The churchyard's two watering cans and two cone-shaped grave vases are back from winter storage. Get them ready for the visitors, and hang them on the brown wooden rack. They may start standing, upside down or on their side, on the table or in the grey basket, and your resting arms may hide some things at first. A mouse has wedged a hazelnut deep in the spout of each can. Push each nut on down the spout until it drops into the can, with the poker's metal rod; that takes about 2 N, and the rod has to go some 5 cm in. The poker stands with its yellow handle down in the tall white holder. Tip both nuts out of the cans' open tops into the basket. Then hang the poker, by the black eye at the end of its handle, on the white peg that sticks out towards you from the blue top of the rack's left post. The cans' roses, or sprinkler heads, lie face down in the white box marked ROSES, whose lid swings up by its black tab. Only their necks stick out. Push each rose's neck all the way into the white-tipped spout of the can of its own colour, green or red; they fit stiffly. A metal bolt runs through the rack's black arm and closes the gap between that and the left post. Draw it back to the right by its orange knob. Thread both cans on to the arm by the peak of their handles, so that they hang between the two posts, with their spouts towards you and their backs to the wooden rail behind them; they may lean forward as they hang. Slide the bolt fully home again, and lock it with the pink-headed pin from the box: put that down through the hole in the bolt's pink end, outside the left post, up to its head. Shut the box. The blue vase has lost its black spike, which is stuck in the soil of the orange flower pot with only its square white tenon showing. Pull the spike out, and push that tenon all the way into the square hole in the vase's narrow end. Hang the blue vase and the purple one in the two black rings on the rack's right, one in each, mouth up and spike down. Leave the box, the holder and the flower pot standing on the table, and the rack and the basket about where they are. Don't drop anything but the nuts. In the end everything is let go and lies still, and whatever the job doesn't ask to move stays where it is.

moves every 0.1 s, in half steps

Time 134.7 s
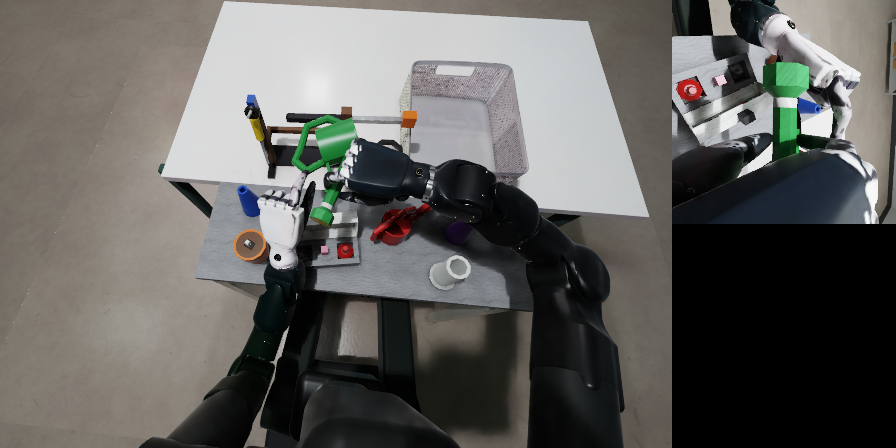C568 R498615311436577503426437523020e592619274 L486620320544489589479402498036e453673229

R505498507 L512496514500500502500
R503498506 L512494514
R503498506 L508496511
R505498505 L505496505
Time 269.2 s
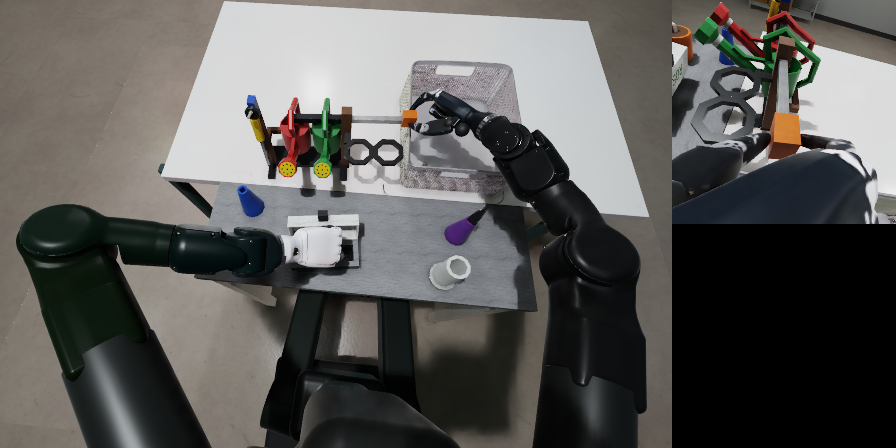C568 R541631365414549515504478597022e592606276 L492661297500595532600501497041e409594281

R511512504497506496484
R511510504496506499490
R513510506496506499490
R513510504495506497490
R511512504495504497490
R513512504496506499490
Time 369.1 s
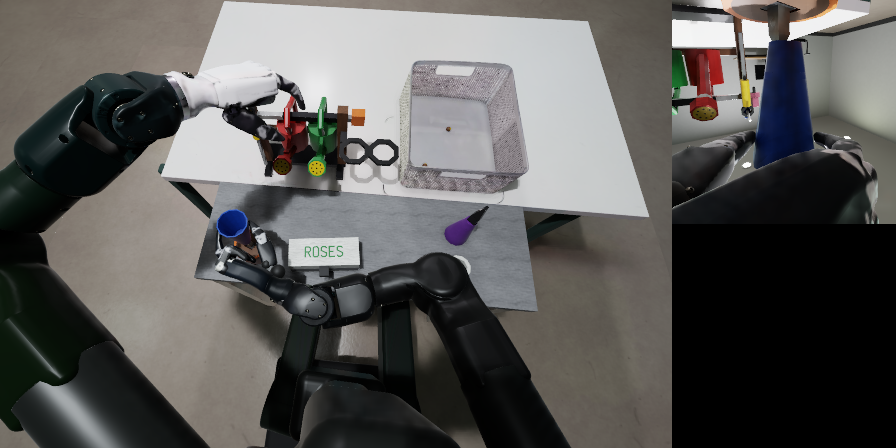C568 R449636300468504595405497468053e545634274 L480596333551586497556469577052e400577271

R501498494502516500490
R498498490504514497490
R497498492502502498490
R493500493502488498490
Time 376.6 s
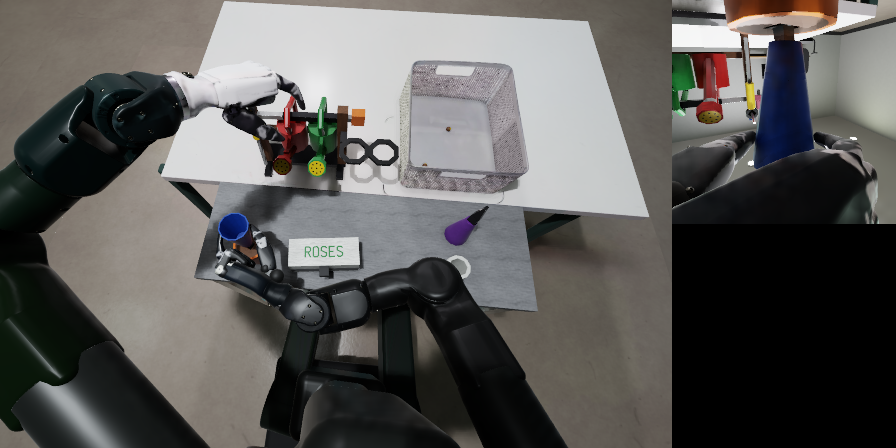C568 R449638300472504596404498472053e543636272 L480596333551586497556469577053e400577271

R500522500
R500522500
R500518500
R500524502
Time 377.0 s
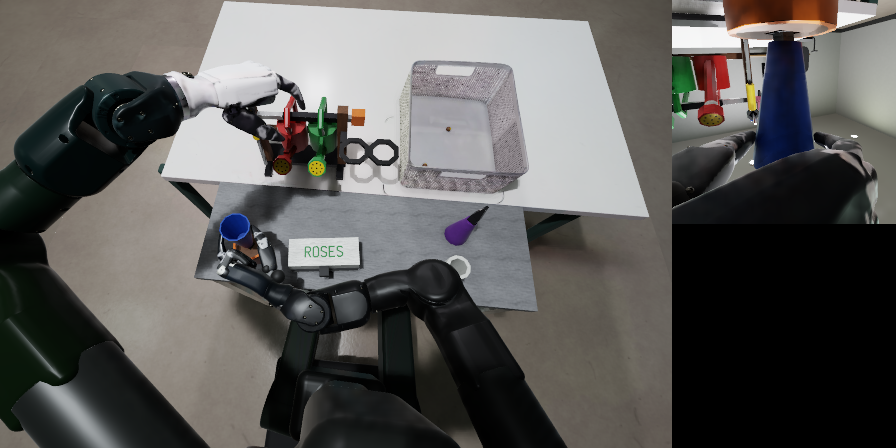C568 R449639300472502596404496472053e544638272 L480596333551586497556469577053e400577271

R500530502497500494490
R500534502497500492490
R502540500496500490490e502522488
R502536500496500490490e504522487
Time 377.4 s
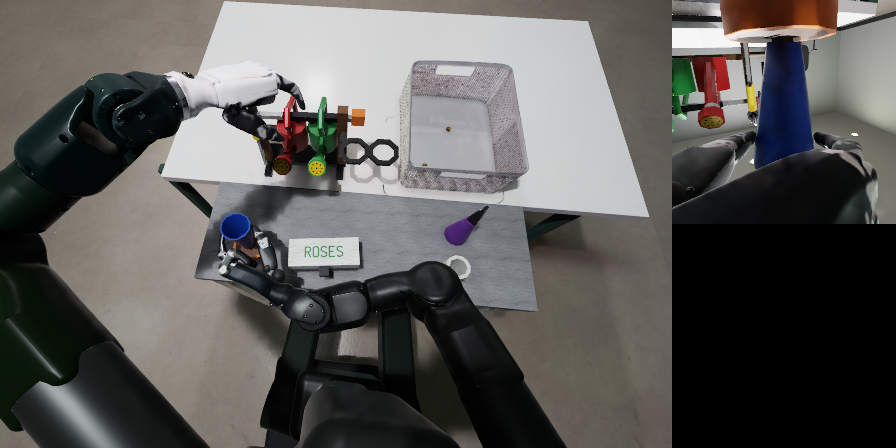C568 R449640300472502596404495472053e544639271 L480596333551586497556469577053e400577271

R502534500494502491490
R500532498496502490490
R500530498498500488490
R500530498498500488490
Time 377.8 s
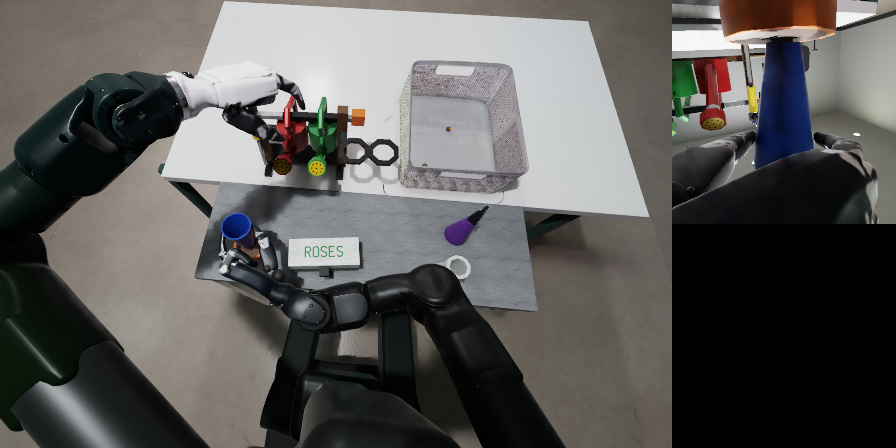C568 R449640300472502596404494472053e544640270 L480596333551586497556469577053e400577271

R500532498496500488490
R500530498496500488490
R500532498496500488490
R500532498498500488490
R497520496498500490490
R493510493499498492490
R495496493499498492490
R495482495501498494490
R497460494
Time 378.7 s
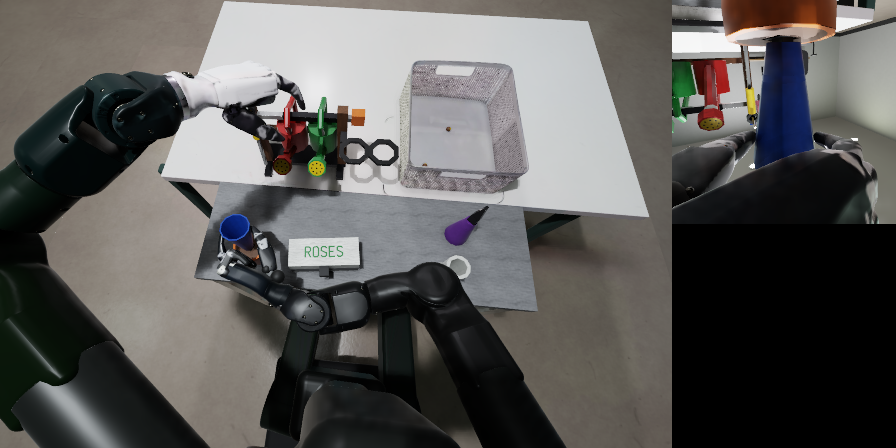C568 R449640300472505596404496472053e544639271 L480596333551586497556469577053e400577271

R498440498
R498424500
R498422502
R500430502
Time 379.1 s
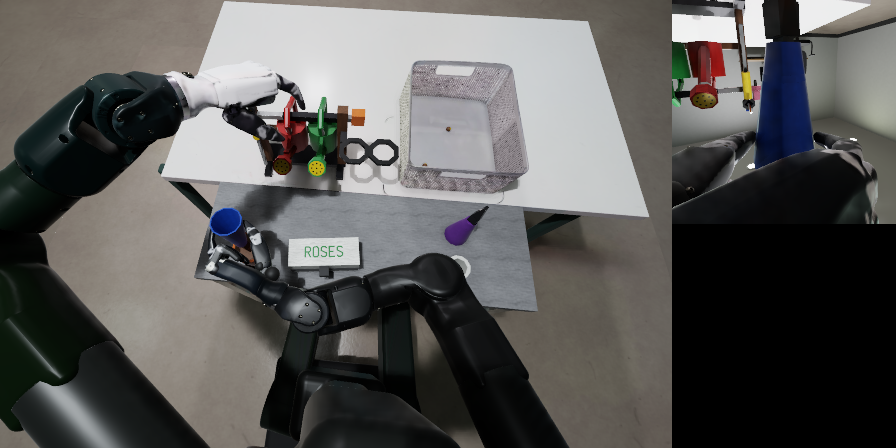C568 R448630299471506595404496471052e543633274 L480596333551586497556469577053e400577271

R500436502
R500458502
R500476502e497478509
R502492502
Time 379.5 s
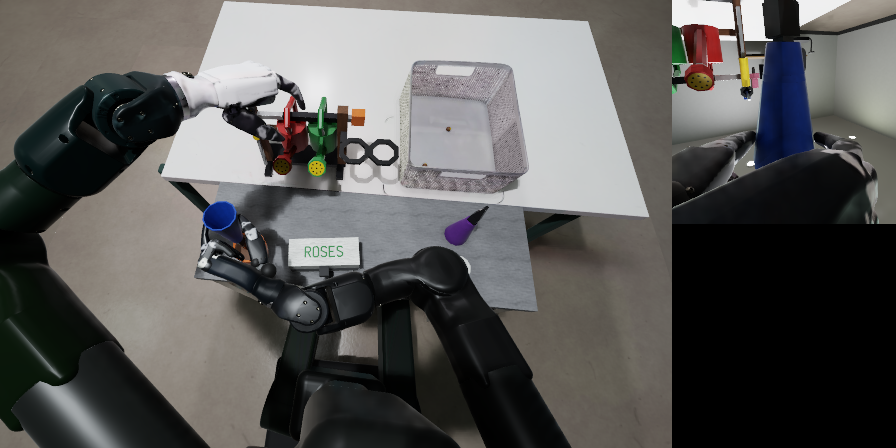C568 R448623299470505595405496471052e543628275 L480596333551586497556469577053e400577271

R502490502
R502490502
R503490504
R503490504
R501492504
R503492504
R503490504
R501492504
R501492504
R503490504
R502490502
R501492504
R501492504
R503492504
R502490502
R500490502
R501490504
R503492504
R500492502
R501490504
R500492502
R502492502
R502484502
R501476504
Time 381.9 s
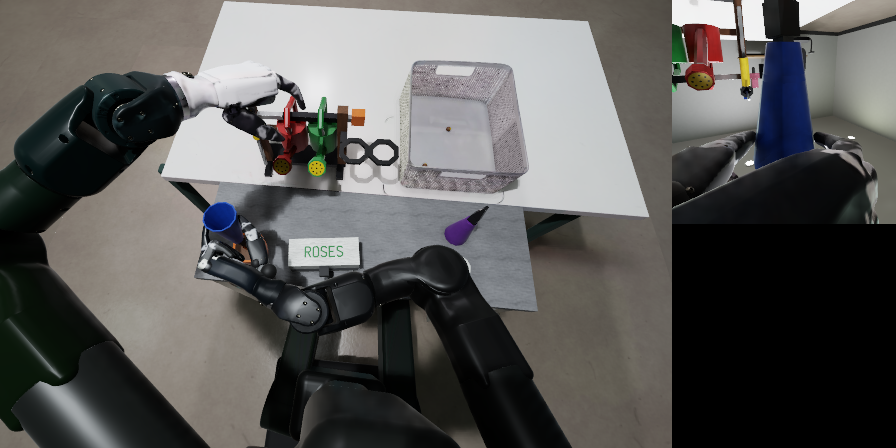C568 R448623298470505595405497470052e543627276 L480596333551586497556469577053e400577271

R513476518
R523484529
R526492532e526480512
R521496527e522484509
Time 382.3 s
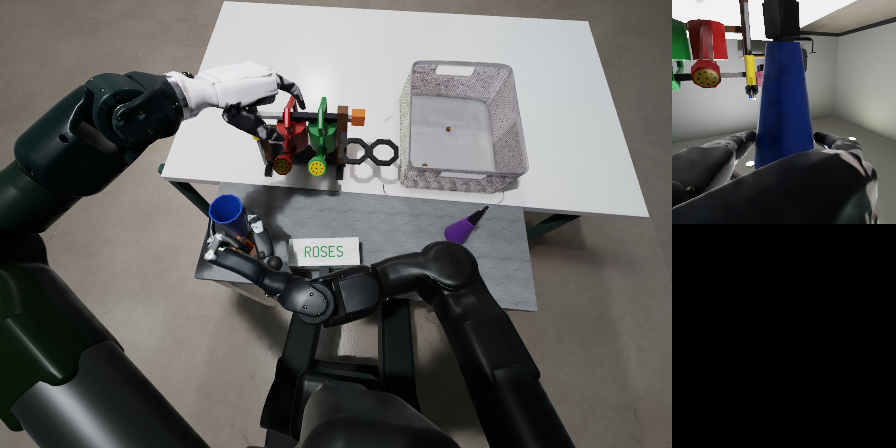C568 R451622302471505595404498471052e546626277 L480596333551586497556469577053e400577271

R515496520
R511498516
R508496511
R505494507
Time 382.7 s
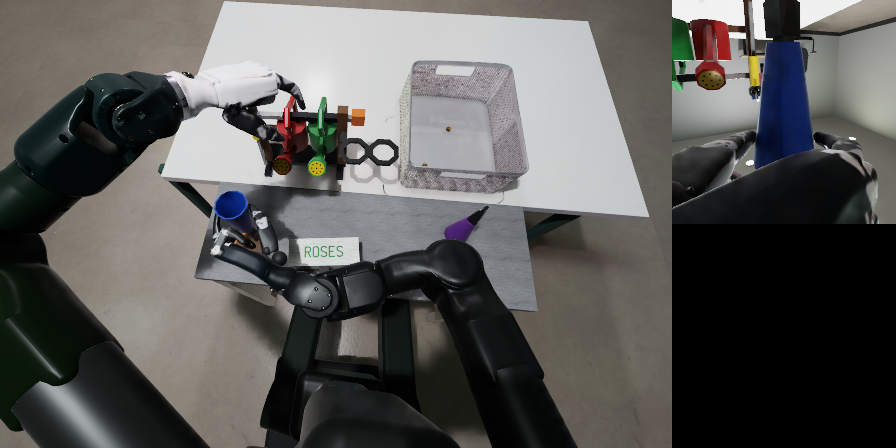C568 R452623304471505595404498471052e548625278 L480596333551586497556469577053e400577271

R503500504
R503504504
R503510504
R501510504
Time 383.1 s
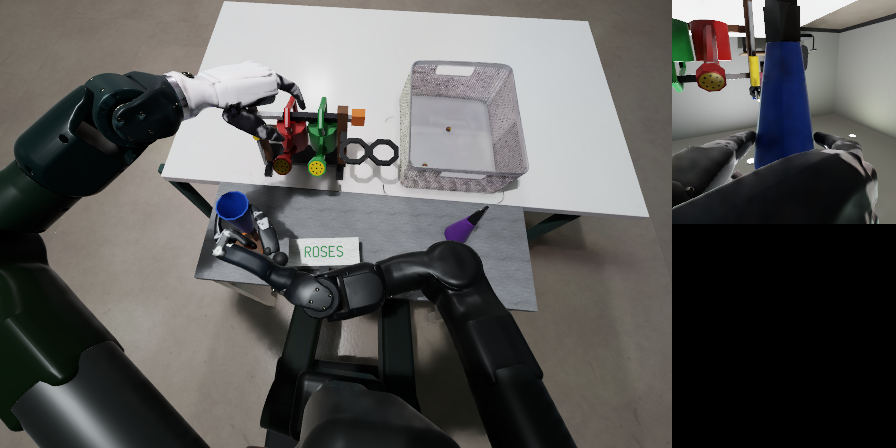C568 R453624304471503596404497471052e548626277 L480596333551586497556469577053e400577271

R501508504
R500506502
R500506502
R500506502
R500506500
R500506500
R500506500
R500506502
R500506502
R500506502
R500506500
R500490500
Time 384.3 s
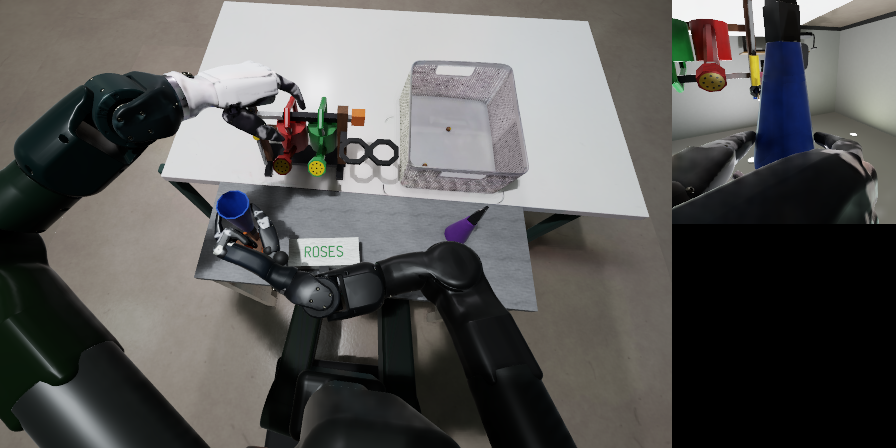C568 R453624304471503596404497471052e548627277 L480596333551586497556469577053e400577271

R500474500
R524462510500504498490
R552452520504506497490
R544460521506506499490
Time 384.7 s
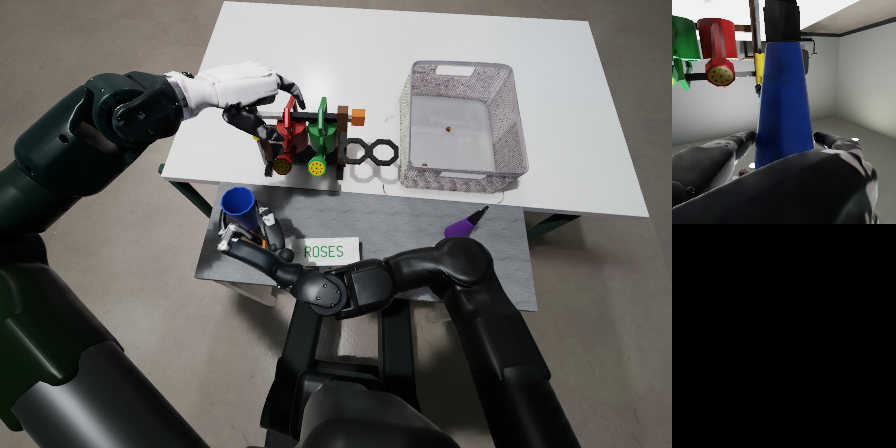C568 R457620306472506596404496472052e552623279 L480596333551586497556469577053e400577271

R551470526506508497490
R561478528504510497490
R574472532504510499490
R557478529504510497490
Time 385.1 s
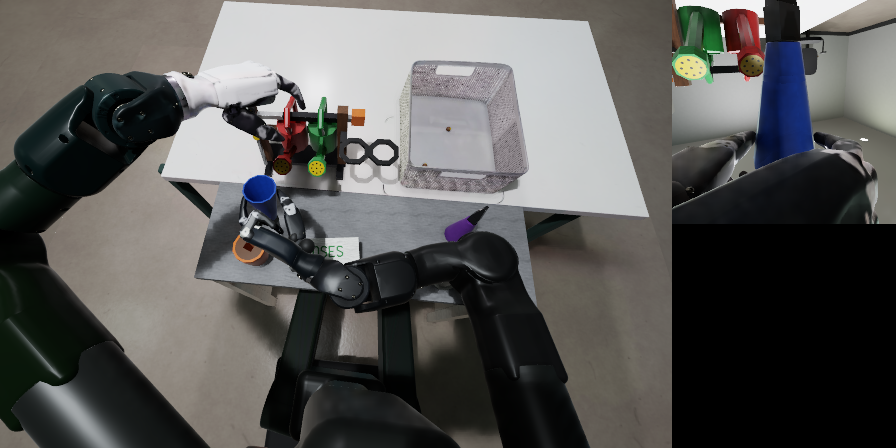C568 R467618310476507597403496476052e561621280 L480596333551586497556469577053e400577271

R557478529504508497490
R562476532504508497490
R575470538506510497490
R556474529506508497490
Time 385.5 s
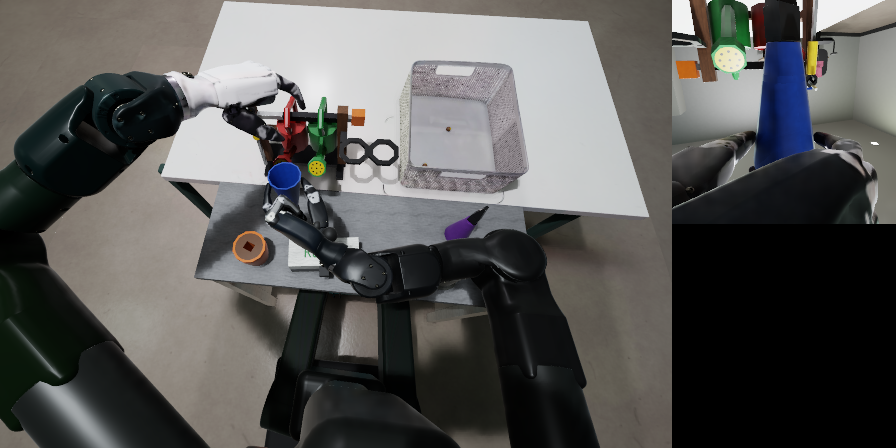C568 R478616315480507598402497480052e570619280 L480596333551586497556469577053e400577271

R553472528506508497490
R558470531504508497490
R569464539506508497490
R554470532506508497490
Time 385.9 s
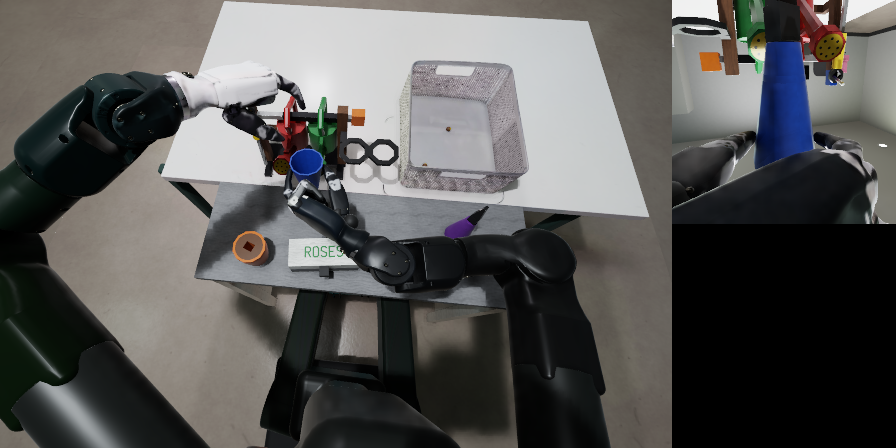C568 R486613320483508598402498483052e578616279 L480596333551586497556469577053e400577271

R552468534506508497490
R553462536504508497490
R562454546506510497490
R549460537508508497490
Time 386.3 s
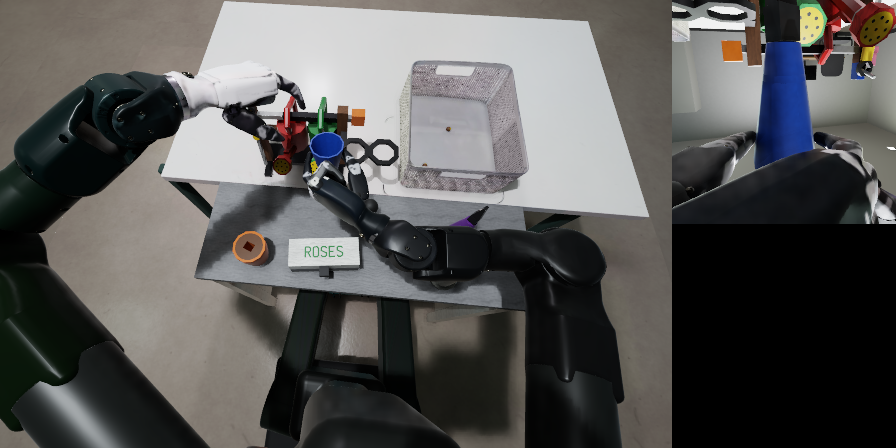C568 R496609326487508599401499487052e586612278 L480596333551586497556469577053e400577271

R543464542508508497490
R542462548506508497490
R550456557506512499490
R539460540508510499490
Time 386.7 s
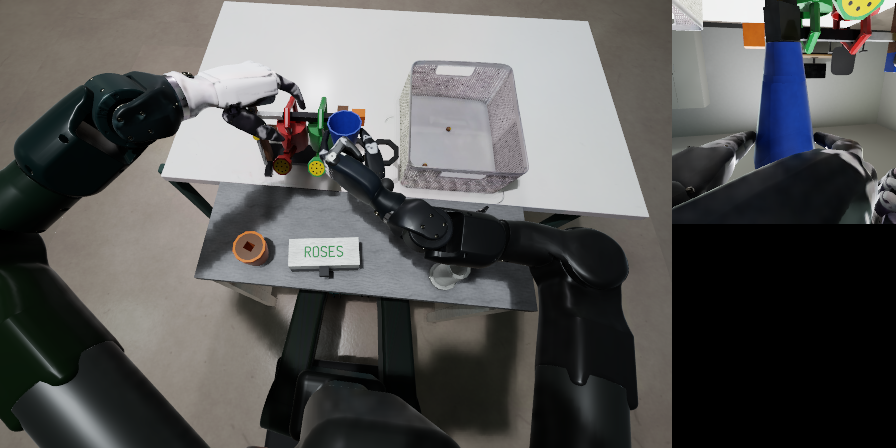C568 R503606334491507599400500491052e589608277 L480596333551586497556469577053e400577271

R529466538508508501490
R520472537508506501490
R521470539508508501490
R517468532509508503490
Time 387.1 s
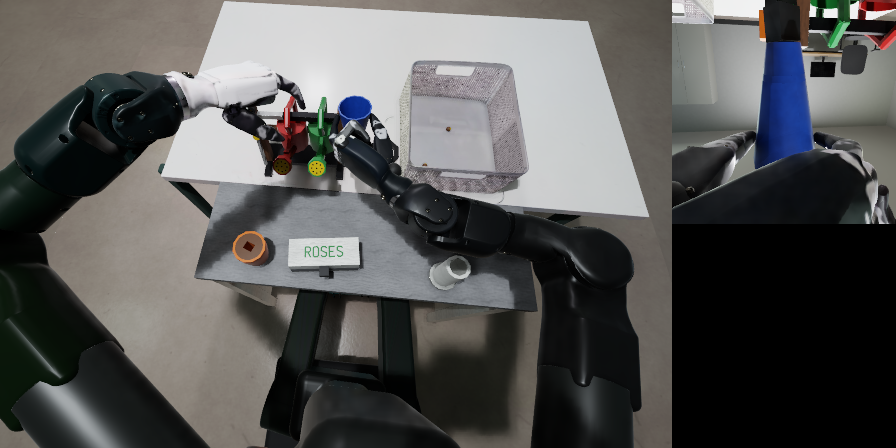C568 R508604342497506600400502497052e590607277 L480596333551586497556469577053e400577271

R509468519509504505490
R502474514507502505490
R500478514507502505490
R501478516509504505490
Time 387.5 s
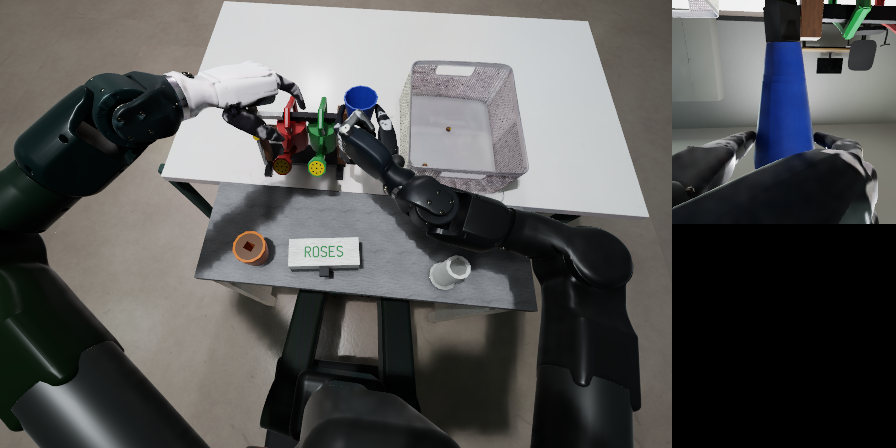C568 R510603346500503600400501500052e590607277 L480596333551586497556469577053e400577271

R496480515509502503490
R496482513507502503490
R496482513507502503490
R498482511507502505490
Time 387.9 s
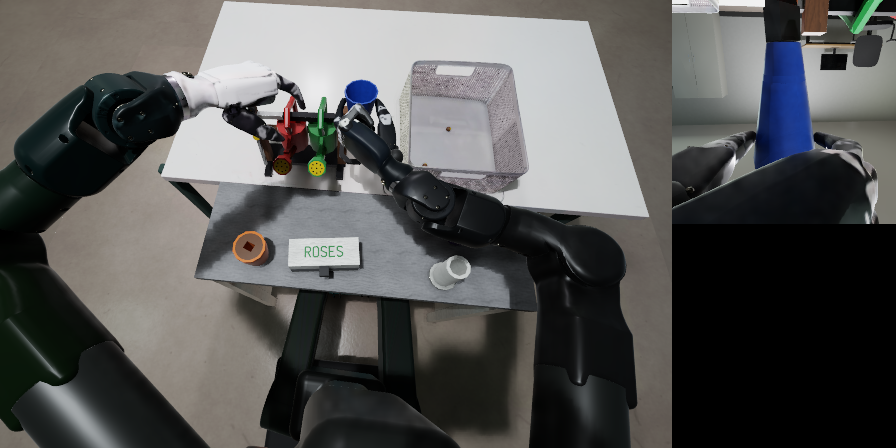C568 R510603349502502600400501502052e588608278 L480596333551586497556469577053e400577271

R497482505505500503490
R496482499e496490503
R496482499
R498478498505500503490
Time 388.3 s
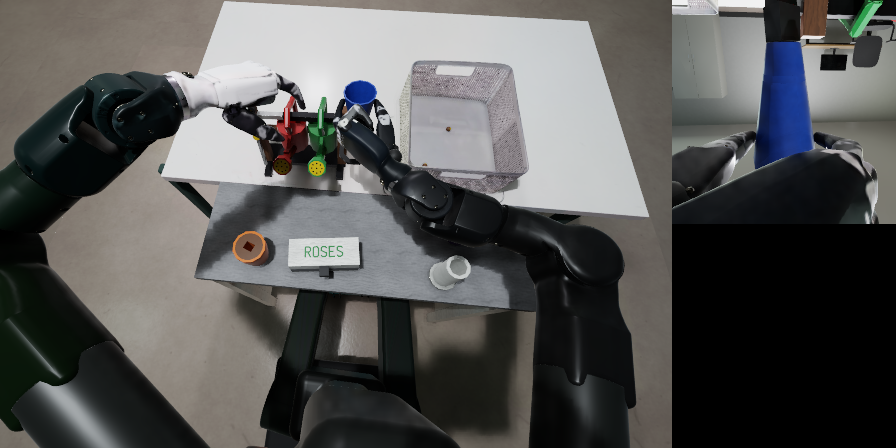C568 R510604349501502600400501501052e588608278 L480596333551586497556469577053e400577271

R498476498505500503490
R498476498505500503490
R498478498507500503490
R498478498505500503490
R498478498
R498478498
R500478498505500503490
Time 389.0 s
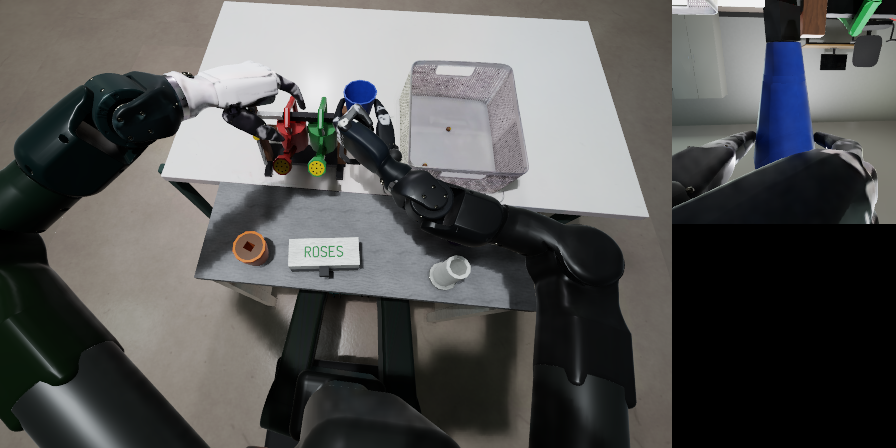C568 R510603349501502600400500501052e588607278 L480596333551586497556469577053e400577271

R500478500505500503490
R500484500
R498486498
R498486498
R500486498
R500486498
R498486500
R498486500
R498486498
R498486498
R498486498
R498486498
R498486498
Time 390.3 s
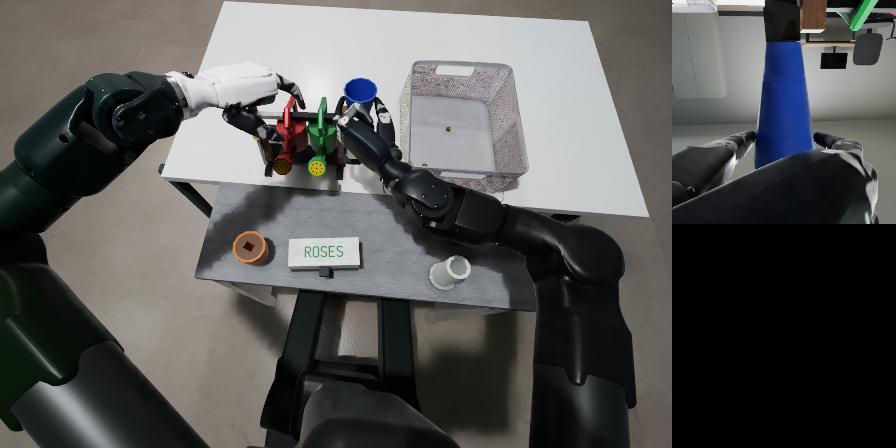C568 R510602349501501600400500501052e588607278 L480596333551586497556469577053e400577271

R500488500
R500492500
R500496500
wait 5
R496530501511498502490
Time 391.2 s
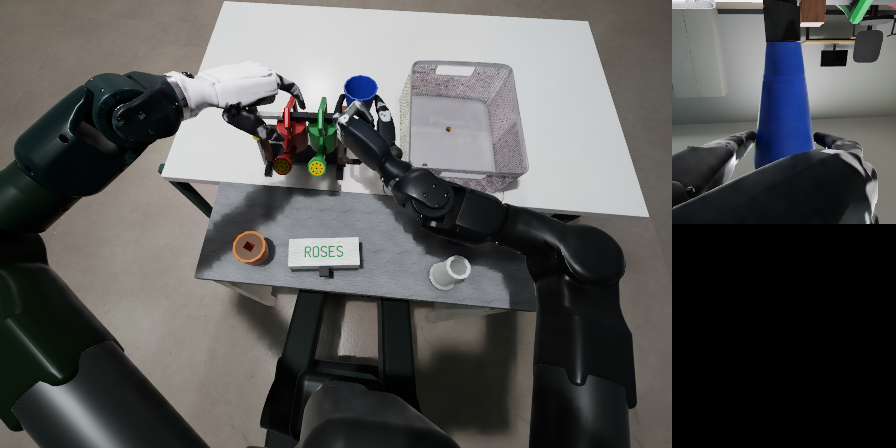C568 R510601349501500600400499501052e588607278 L480596333551586497556469577053e400577271

R494558503519498505490
R495572505507498503490
R497588505
R498578500
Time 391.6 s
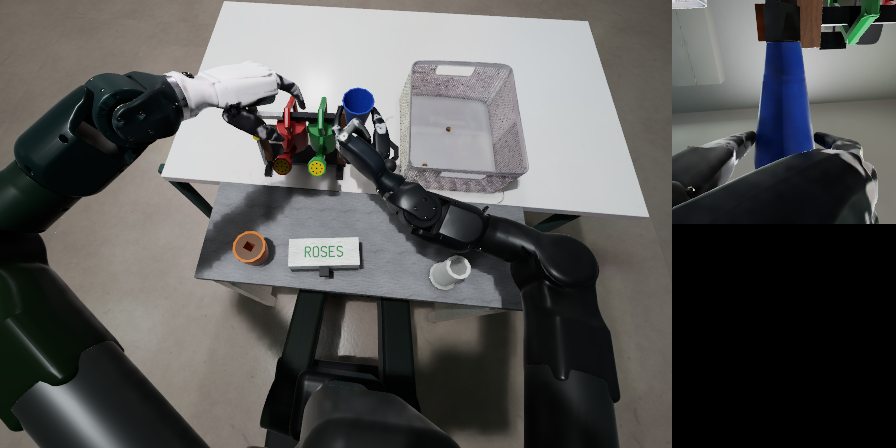C568 R509610350500489599400496500052e586618277 L480596333551586497556469577053e400577271

R498580500e489576484
R498586500e487582480
R502584502492502501490
R503580504494502499490
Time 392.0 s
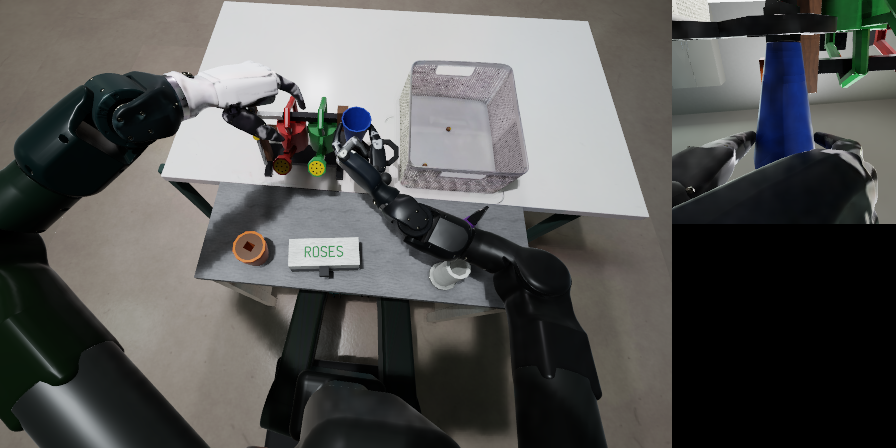C568 R509623350500490599400496500052e584629274 L480596333551586497556469577053e400577271

R498550500
R498536498
R498532498e489542484
R498534498e489548482
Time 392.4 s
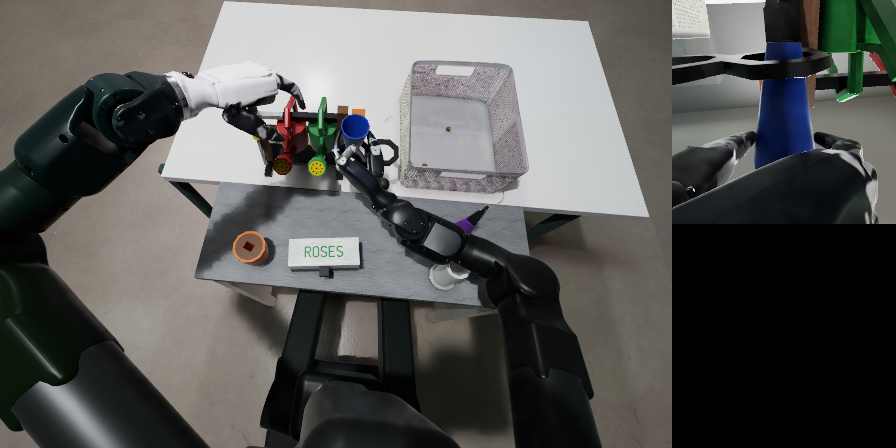C568 R509626350499487599400495499052e583634272 L480596333551586497556469577053e400577271

R502542502492502499490
R500538502491502495490
R500530502495502495490
R498528502495502495490e490528487
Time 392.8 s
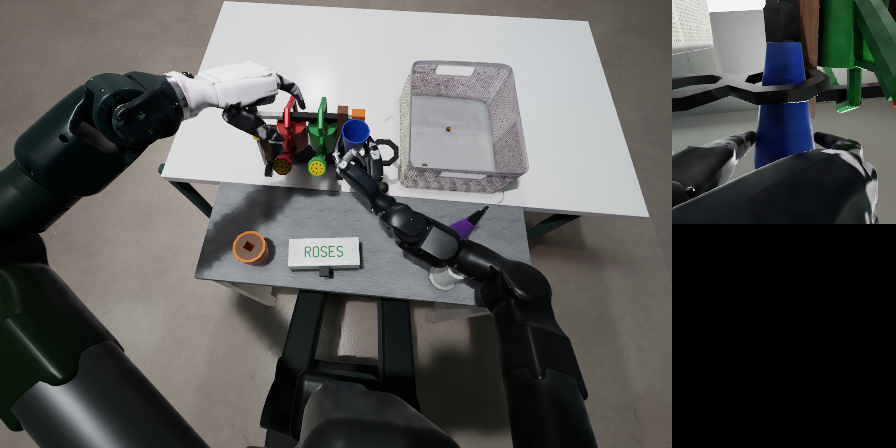C568 R509630350500488599400495499052e582638270 L480596333551586497556469577053e400577271

R498532502495502497490e490532486
R500538502494502499490
R500534500493502497490
R500520500
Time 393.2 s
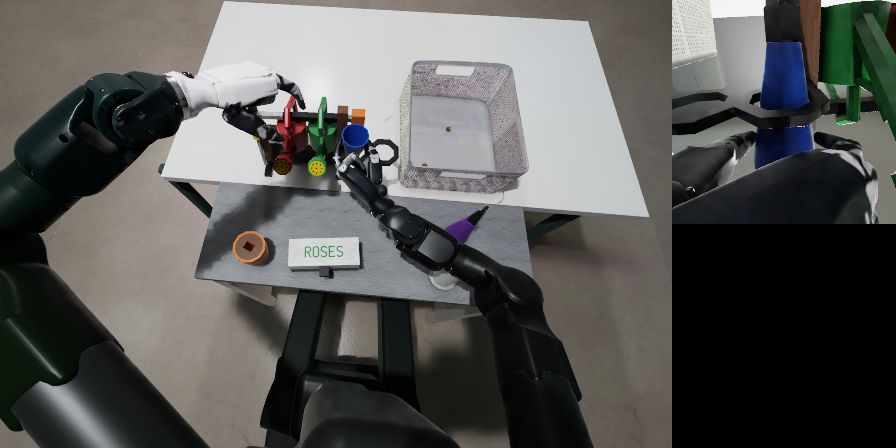C568 R509634350500490599400495500052e580642269 L480596333551586497556469577053e400577271

R498512500
R498512500
R498510500
R498510500
R498512500
R498512500
R498510500
R498510500
R498510500
R498510500
R498510500
R498510500
R498508500
R500506500
R498506500
R500508500
R500508500
R500506500
R500508500
R500508502
R500508502
R500508500
R498506500
R500506500
R500512500
R500516500
R500518500
R500520500
R500520502
R500520500
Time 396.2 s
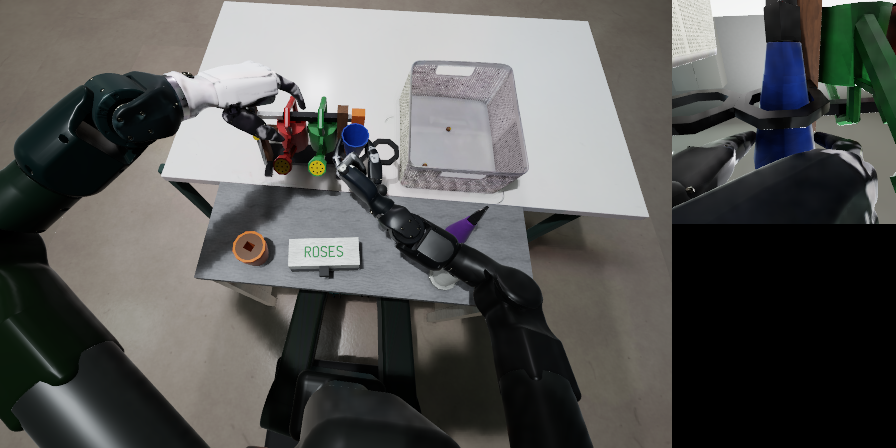C568 R509634350501489599400496500052e580642269 L480596333551586497556469577053e400577271

R500518498
R500518498
R500520498e494516491
R500518498e494516491
R499522496
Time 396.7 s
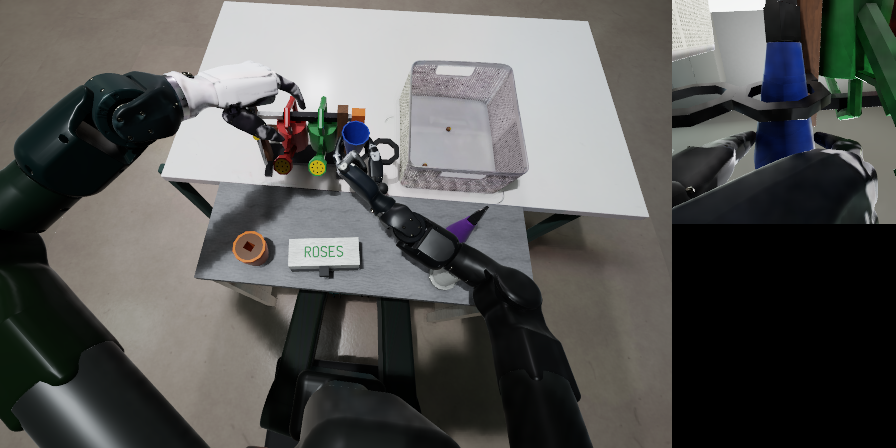C568 R509632351500488599400495500052e580642269 L480596333551586497556469577053e400577271

R497530496
R497530496
R497530496494500499530
R497530496494500499530
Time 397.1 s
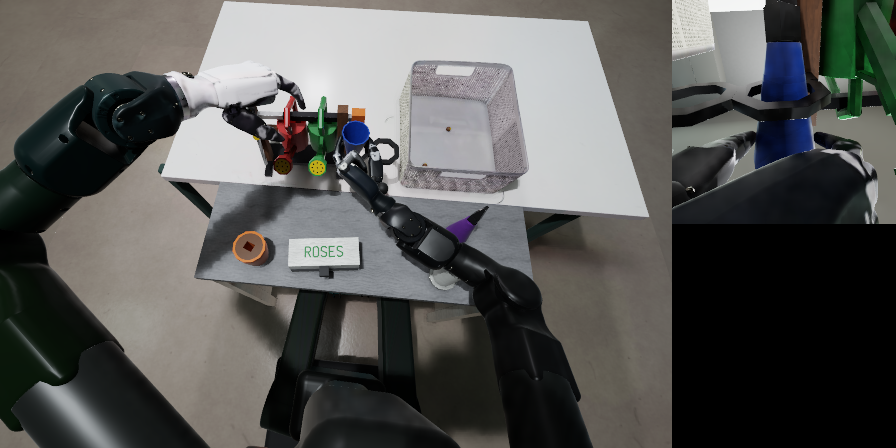C568 R509632351500488599400495500060e580642269 L480596333551586497556469577053e400577271

R497530496494500499522
R497530494494500499505
R497530494
R497532494
R497530494
R497518484
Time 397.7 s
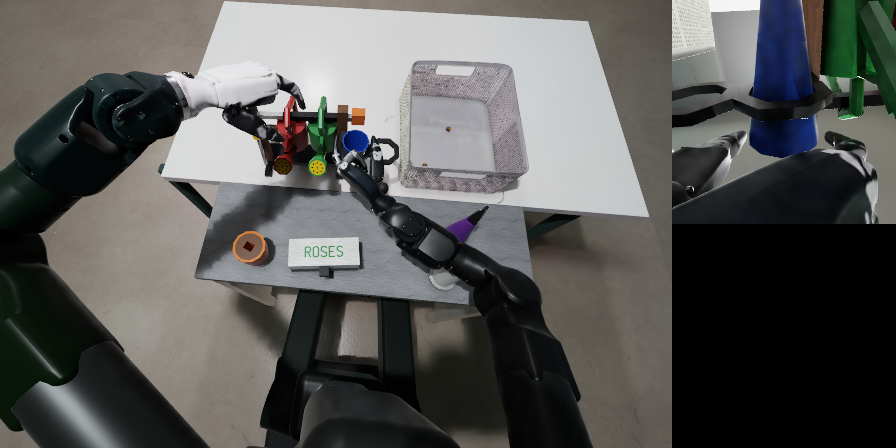C568 R509632350500488599400495500070e580643268 L480596333551586497556469577053e400577271

R498508474
R500496464
R504484461
R534476474496504501500 L525510490493502493500
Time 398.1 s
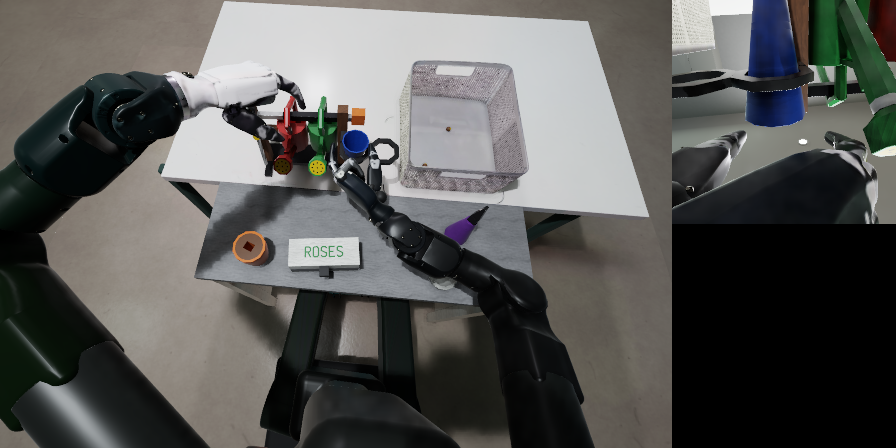C568 R508629343499490600400494499070e583643267 L481596333552586497555469577053e401577271

R563474488495508507500 L548518482486504488500
R565486499495508505500 L548518482486506490500
R565490499495508505500 L554526483486506490500
R568486497493508507500 L562528484484504488500
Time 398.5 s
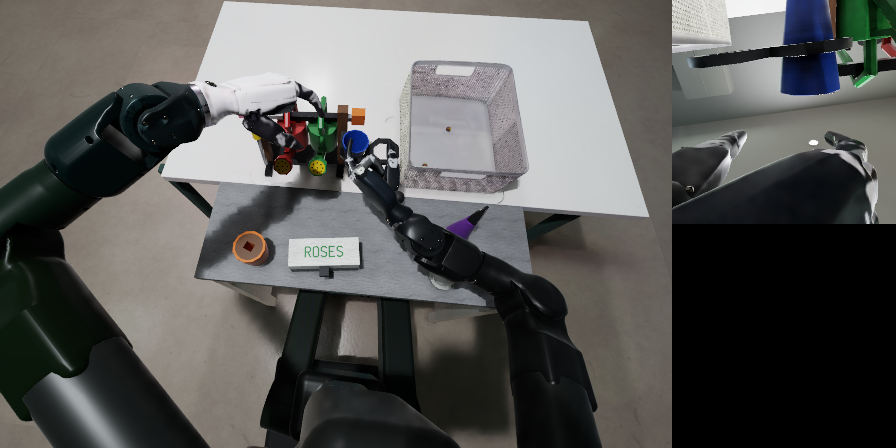C568 R518624342503493600401487502070e591642265 L489599330557581489555472579053e403580275

R579480497493510507500 L573536478480506487500
R559488500496508503500 L552526483486506490500
R559488498498506502500 L550530484489506492500
R564486496497506507500 L556532483484504490500e526514522
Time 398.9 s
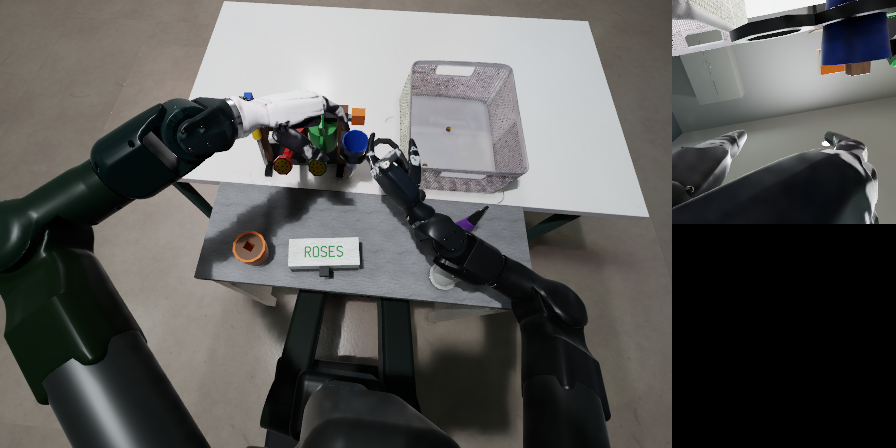C568 R528620341507495600402482506070e598641262 L500603327563575479555476580053e408584279

R576478496497508509500 L567540479480504489500e535518527
R559486498499506504500 L548532484487504494500
R556484497499506504500 L548530484489504494500
R564480494499506506500 L556536483486502490500
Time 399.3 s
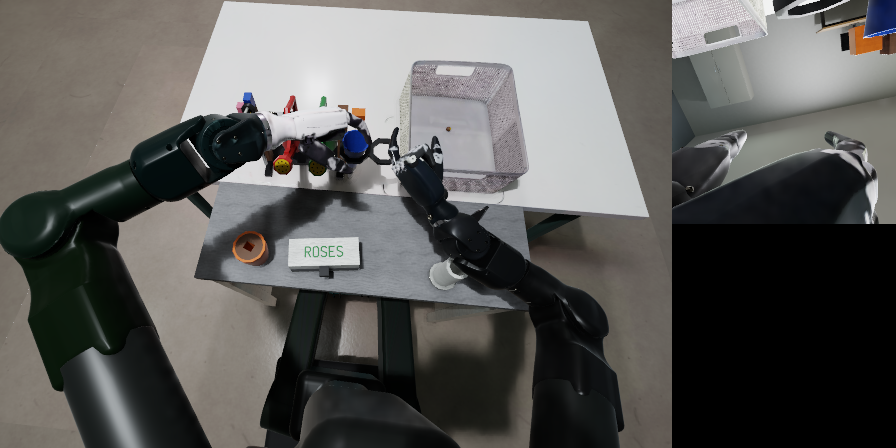C568 R539616340511497599403478510070e604639259 L510609324566569472555479581053e413587283

R576472494501506508500 L565546477482502491500e538524524
R558482496501504506500 L547536480487504494500e527506518
R558480495503504506500 L544538483489504496500
R563476492503504508500 L554534485489502492500
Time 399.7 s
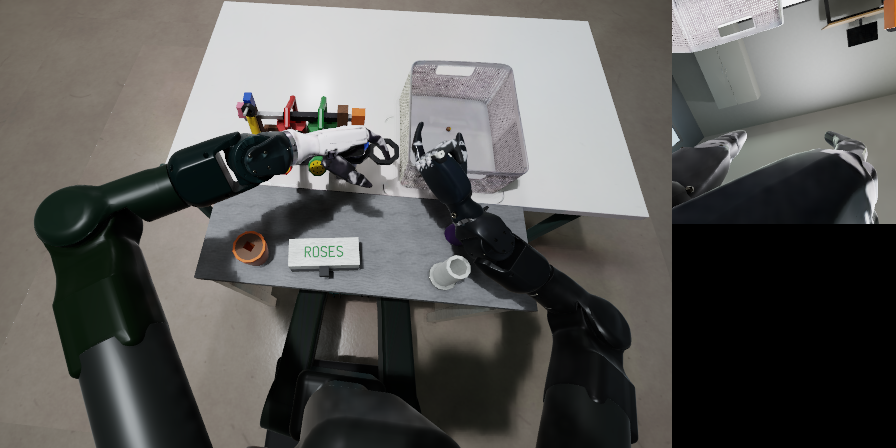C568 R549612340513497599404474512070e611637255 L519616321570563466555484582054e419590287

R575470490505506507500 L565546479485504492500
R556478495505504505500 L546540482487504496500e535512517
R552480494503504506500 L544540487489502496500e535508517
R558478493503504506500 L549542490491500495500
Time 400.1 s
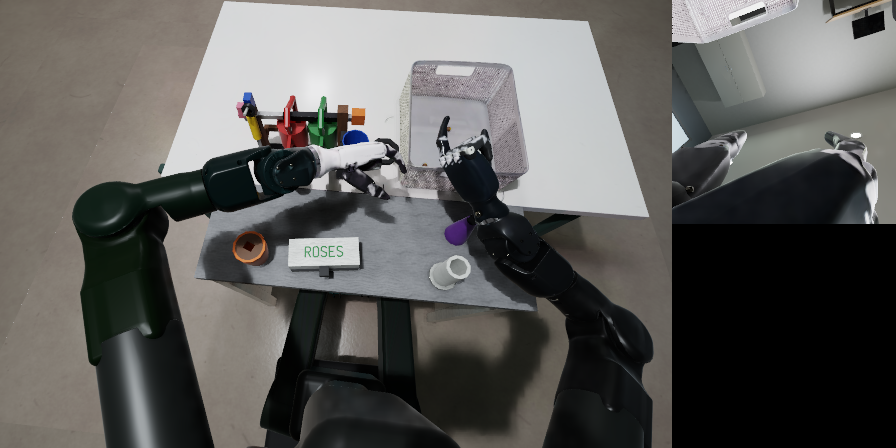C568 R559608339515496599406470514070e616635251 L528624319572558461555488583054e426595290

R570472493505504505500e527500467 L564544483489504494500
R552478494505504503500e516506475 L548534482489504496500
R546490496503504504500 L546540486489502496500
R542498497 L552544494489500496500e549520512
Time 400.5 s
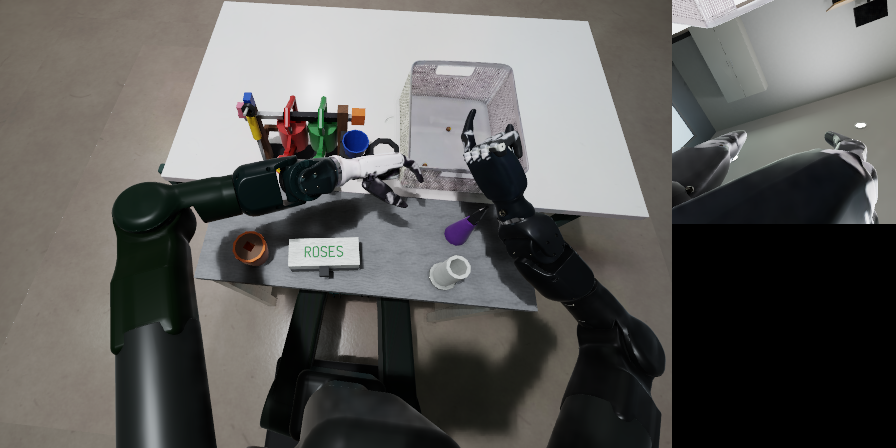C568 R567603337516492598407467513070e619635247 L536629317572554457556491582054e433599292

R550490498502504502500 L563552490489502496500e561526514
R540488497 L546540486494504499500
R522494498 L549530490493504497500
R510498498e495514495 L554540495493502497500
